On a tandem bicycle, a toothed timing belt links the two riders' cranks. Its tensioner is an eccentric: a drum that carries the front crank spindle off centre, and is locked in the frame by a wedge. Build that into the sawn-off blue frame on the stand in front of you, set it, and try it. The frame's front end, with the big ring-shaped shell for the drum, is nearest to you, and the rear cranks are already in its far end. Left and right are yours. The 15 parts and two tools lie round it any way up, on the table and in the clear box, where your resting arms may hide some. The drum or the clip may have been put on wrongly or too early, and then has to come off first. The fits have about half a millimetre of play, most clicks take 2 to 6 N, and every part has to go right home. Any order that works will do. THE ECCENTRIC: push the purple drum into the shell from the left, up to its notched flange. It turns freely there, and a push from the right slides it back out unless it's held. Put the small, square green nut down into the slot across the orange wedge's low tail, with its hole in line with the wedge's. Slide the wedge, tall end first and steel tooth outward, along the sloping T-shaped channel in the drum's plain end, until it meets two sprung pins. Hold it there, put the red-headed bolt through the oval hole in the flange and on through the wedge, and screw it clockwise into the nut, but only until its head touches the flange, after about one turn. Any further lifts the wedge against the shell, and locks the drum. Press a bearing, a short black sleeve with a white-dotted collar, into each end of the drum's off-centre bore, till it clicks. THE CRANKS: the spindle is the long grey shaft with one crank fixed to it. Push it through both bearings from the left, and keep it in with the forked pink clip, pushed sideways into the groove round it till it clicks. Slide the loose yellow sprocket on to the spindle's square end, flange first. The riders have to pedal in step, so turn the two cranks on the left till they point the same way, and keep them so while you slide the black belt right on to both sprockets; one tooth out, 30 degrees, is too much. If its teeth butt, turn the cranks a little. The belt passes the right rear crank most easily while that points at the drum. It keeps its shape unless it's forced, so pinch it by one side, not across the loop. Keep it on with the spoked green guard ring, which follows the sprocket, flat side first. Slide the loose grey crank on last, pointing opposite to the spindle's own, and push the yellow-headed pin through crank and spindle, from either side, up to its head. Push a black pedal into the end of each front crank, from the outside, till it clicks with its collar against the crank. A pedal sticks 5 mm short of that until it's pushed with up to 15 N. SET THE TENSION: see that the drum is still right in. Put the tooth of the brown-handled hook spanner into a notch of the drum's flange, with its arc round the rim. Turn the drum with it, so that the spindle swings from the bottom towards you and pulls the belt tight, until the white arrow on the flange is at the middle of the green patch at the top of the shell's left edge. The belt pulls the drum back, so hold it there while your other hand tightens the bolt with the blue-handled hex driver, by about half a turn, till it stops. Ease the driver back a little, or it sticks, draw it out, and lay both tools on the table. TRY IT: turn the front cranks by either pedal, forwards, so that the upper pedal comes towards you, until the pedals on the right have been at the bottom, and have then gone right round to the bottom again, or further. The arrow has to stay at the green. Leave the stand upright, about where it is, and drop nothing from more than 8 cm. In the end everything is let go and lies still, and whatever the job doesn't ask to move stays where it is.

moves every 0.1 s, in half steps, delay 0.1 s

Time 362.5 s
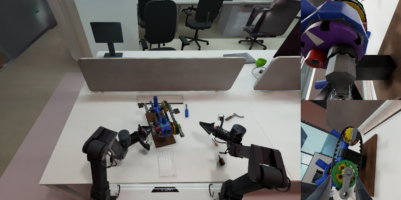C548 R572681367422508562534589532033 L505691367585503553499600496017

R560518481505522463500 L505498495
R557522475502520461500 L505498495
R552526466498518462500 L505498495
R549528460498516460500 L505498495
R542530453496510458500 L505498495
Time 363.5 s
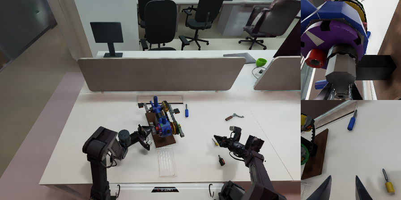C548 R594692351455547576584551518033 L505691367585503553499600496017

R520532461490490459500 L505498495
R521530465490488459500 L505498495
R524530472490484459500 L505498495
R527528478490482461500 L505498495
R530530487488482461500 L505498495
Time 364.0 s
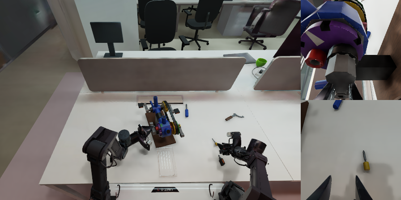C548 R599700343467565568594524522033 L505691367585503553499600496017

R533532493489482463500 L505498495
R533532503491484469500 L505498495
R526528510495486477500 L505498495
R520520515497490480500 L505498495
R509514517500494488500 L505498495
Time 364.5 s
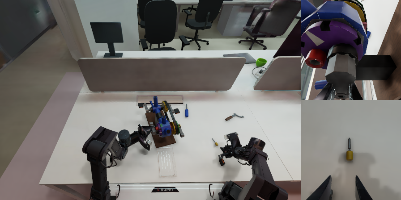C548 R606708342477577560595505531033 L505691367585503553499600496017

R502512516501496494500 L505498495
R498512512 L505498495
R495512509 L505498495
R495510509 L505498495
R496512511 L505498495
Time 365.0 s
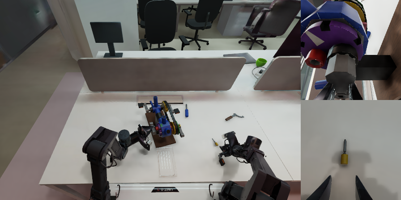C548 R607711346479578559594500534033 L505691367585503553499600496017

R495510509 L505498495
R497506505 L505498495
L505498495
L505498495
L505498495
